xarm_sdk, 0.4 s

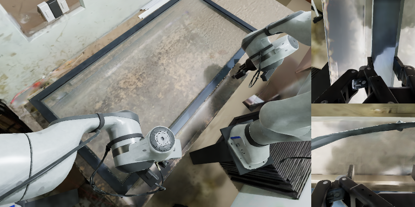R 363 -705 26, 18 10 -98, -52 85 -1, 88. L 41 -80 81, -5 1 -100, 85 53 -4, 36. Camera 3 1 868, 32 -20 -93, -29 -95 10
right.set_servo_cartesian([363.3, -704.6, 25.9, -179.4, 11.9, -148.3])
right.set_gripper_position(850)
left.set_servo_cartesian([41.4, -79.7, 81.1, -177.9, -2.0, 121.8])
left.set_gripper_position(347)

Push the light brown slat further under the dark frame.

right.set_servo_cartesian([378.8, -744.2, 67.2, -179.7, 11.8, -148.3])
left.set_servo_cartesian([41.2, -79.8, 74.8, -178.4, -2.2, 121.9])
left.set_gripper_position(0)
